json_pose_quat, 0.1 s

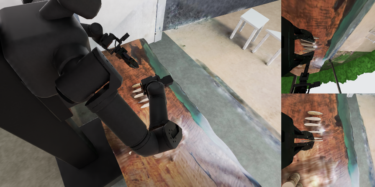R 330 -120 90, 18 7 -98, -17 -98 -11, 4. L 368 128 157, 42 -67 -61, 0 -67 74, 43. Camera -21 -528 960, 30 47 -83, 84 -54 0
{"right": {"position": [0.330, -0.120, 0.090], "rotation": [0.045, -0.991, 0.091, -0.088], "gripper": 0.004}, "left": {"position": [0.368, 0.128, 0.157], "rotation": [0.395, 0.893, 0.085, 0.199], "gripper": 0.043}}

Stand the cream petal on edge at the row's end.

{"right": {"position": [0.315, -0.138, 0.071], "rotation": [-0.004, -0.991, 0.100, -0.088], "gripper": 0.000}, "left": {"position": [0.363, 0.143, 0.163], "rotation": [0.393, 0.893, 0.086, 0.200]}}
